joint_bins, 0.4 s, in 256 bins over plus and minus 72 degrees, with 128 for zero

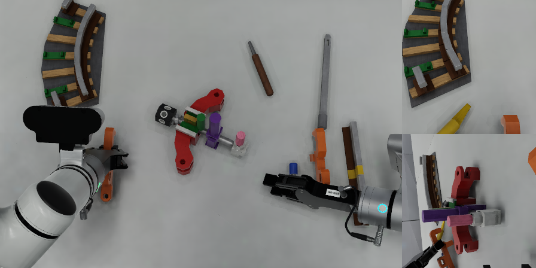R joints 23 94 19 37 5 58 -57, 299 -111 49, 31 84 -44, -16 -41 -90, 35. L joints -65 -90 10 -96 -13 54 50, 363 172 40, 52 -4 -86, -7 -100 0, 14. Camera 110 14 790, 35 0 -93, 0 -100 0

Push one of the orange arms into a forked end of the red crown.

128 128 128 128 128 128 128 144 127 142 133 106 145 125 132 0
